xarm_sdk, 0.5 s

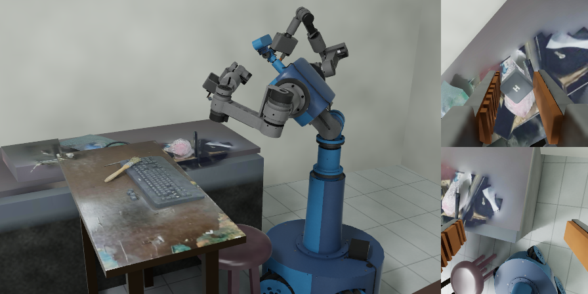R 401 -485 310, 46 1 -89, -54 -79 -29, 68. L 621 -114 176, 57 -51 -64, -82 -25 -52, 22. Base. Camera -278 2109 784, 33 -88 -34, -93 -36 0
right.set_servo_cartesian([400.6, -485.4, 309.7, -162.1, -21.2, -40.8])
right.set_gripper_position(850)
left.set_servo_cartesian([621.5, -114.0, 175.7, -141.0, -34.0, -97.3])
left.set_gripper_position(273)
base.move(0.0, 0.0, 0.0)

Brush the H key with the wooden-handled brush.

right.set_servo_cartesian([400.6, -485.3, 309.7, -162.0, -21.2, -40.9])
left.set_servo_cartesian([621.3, -114.1, 175.6, -141.1, -34.0, -97.2])
left.set_gripper_position(219)
base.move(1.1, 0.8, 2.6)
